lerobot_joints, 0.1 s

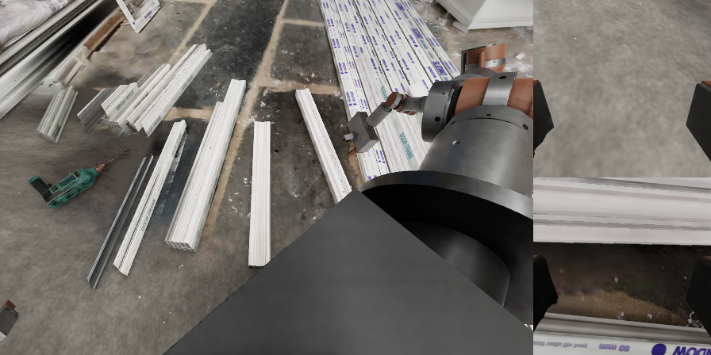R joints -116 22 83 -51 119 46 -109, 464 -812 125, 25 15 -96, 86 -50 15, 72. L joints -81 -91 92 -100 15 45 -20, 659 447 211, 74 0 -67, -1 -100 -1, 72. Torso joints 44. Base. Head -40 56. Camera 137 -53 973, 42 -37 -83, -65 -76 0
{"right_j1.pos": -115.9, "right_j2.pos": 22.4, "right_j3.pos": 82.9, "right_j4.pos": -51.1, "right_j5.pos": 118.7, "right_j6.pos": 46.3, "right_j7.pos": -108.8, "right_grip.pos": 100, "left_j1.pos": -80.6, "left_j2.pos": -91.2, "left_j3.pos": 92.3, "left_j4.pos": -100.3, "left_j5.pos": 14.7, "left_j6.pos": 44.5, "left_j7.pos": -19.7, "left_grip.pos": 100, "t1.pos": 43.9, "forward.pos": 0.0, "left.pos": 0.0, "turn_left.pos": 0.0, "pan.pos": -40.2, "tilt.pos": 55.9}

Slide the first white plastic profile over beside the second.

{"right_j1.pos": -115.8, "right_j2.pos": 22.5, "right_j3.pos": 82.8, "right_j4.pos": -51.0, "right_j5.pos": 118.7, "right_j6.pos": 46.3, "right_j7.pos": -108.8, "right_grip.pos": 100, "left_j1.pos": -80.6, "left_j2.pos": -91.2, "left_j3.pos": 92.3, "left_j4.pos": -100.3, "left_j5.pos": 14.7, "left_j6.pos": 44.5, "left_j7.pos": -19.7, "left_grip.pos": 100, "t1.pos": 33.3, "forward.pos": 0.0, "left.pos": 0.0, "turn_left.pos": 0.0, "pan.pos": -40.1, "tilt.pos": 55.9}
